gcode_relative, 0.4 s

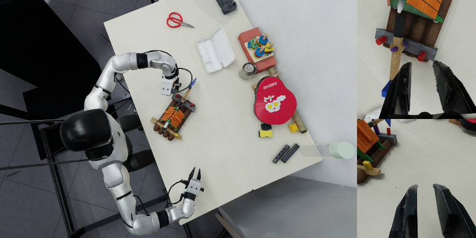R 293 -249 120, 59 72 -37, 77 -63 0, 18. L 336 135 131, -3 -36 -93, -79 58 -20, 26. Camera 240 -160 1040, 7 17 -98, 93 -37 0

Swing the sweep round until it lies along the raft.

T1 G91 G1 X0.0 Y0.0 Z0.0 A0.0 B0.0 C0.0 S19.3
T2 G91 G1 X-11.2 Y27.8 Z-2.0 A-9.5 B2.7 C12.2 S26.7
